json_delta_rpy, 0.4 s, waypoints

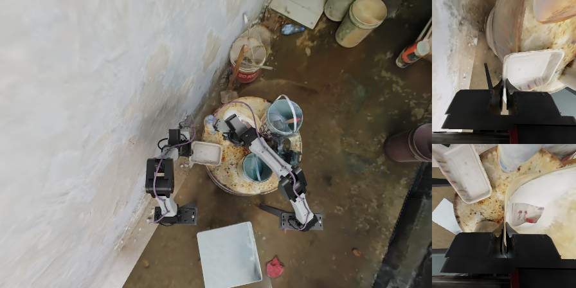R 390 30 160, 21 31 -93, 90 -43 6, 3. L 337 261 30, 29 -36 -89, -10 -93 35, 5. Camera 137 113 1317, 19 1 -98, 4 -100 0

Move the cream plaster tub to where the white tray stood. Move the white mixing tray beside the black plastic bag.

{"right": {"position": {"x": -30.2, "y": -19.7, "z": 102.6}, "rotation": {"roll": -2.0, "pitch": 2.3, "yaw": 23.3}, "grip": 0.00}, "left": {"grip": 0.00}}
